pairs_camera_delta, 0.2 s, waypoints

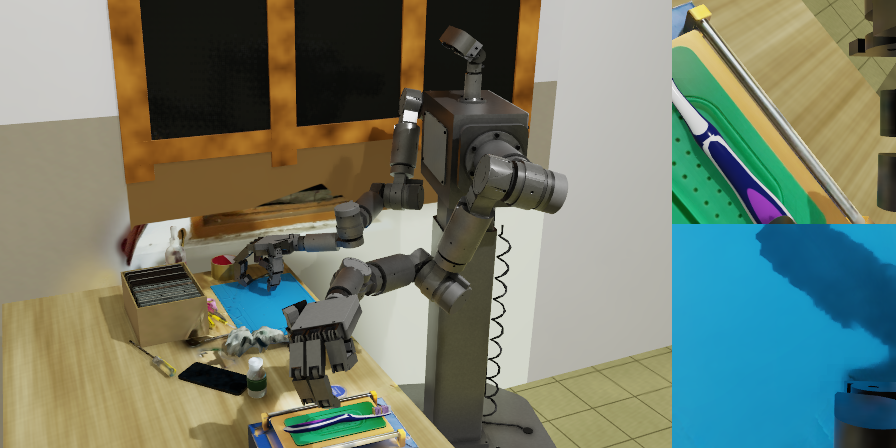R -205 162 2064, -14 99 5, 67 14 -73, 68, tips -59 -54 144, -78 -132 143, -54 -151 142, -6 -90 64. L -29 279 1253, 1 97 24, 18 23 -96, 36, tips -57 86 126, -61 126 120, -39 153 127, -11 105 33. Camera 889, 0 -94 -34

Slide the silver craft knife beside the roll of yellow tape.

R: position x=+2 y=-4 z=+7 rotation rx=+0.1 ry=+0.7 rz=+0.3 grip=+1 thumb thumb_x=+0 thumb_y=+0 thumb_z=+0 middle middle_x=+0 middle_y=+0 middle_z=+0 ring ring_x=+0 ring_y=+0 ring_z=+0 | L: position x=+0 y=+0 z=+0 rotation rx=+0.0 ry=+0.1 rz=-0.1 grip=+1 thumb thumb_x=+0 thumb_y=+0 thumb_z=+0 index index_x=+0 index_y=-1 index_z=+0 middle middle_x=+0 middle_y=-1 middle_z=+0 ring ring_x=+0 ring_y=+0 ring_z=+0
